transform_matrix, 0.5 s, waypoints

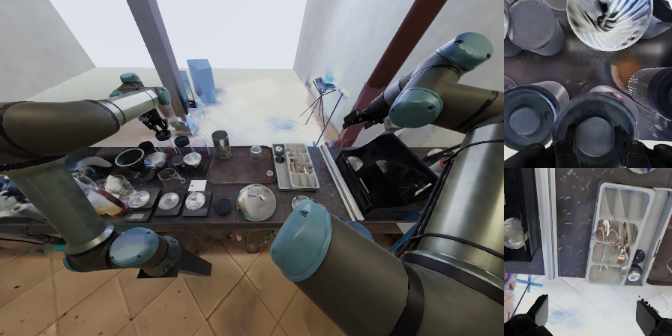R 377 -443 422, 47 0 -88, -2 100 -1, 88. L 648 540 199, 1 0 -100, -3 100 0, 42. Camera -115 -1 755, 64 -3 -77, -3 -100 2
right matrix: -0.884 -0.021 0.468 0.377 -0.025 1.000 -0.001 -0.443 -0.468 -0.012 -0.884 0.422; gripper: 0.088
left matrix: -0.999 -0.031 0.006 0.648 -0.031 0.999 -0.004 0.540 -0.005 -0.005 -1.000 0.199; gripper: 0.042

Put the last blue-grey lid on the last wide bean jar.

left matrix: -1.000 0.004 0.006 0.654 0.004 1.000 -0.005 0.568 -0.006 -0.005 -1.000 0.185; gripper: 0.002
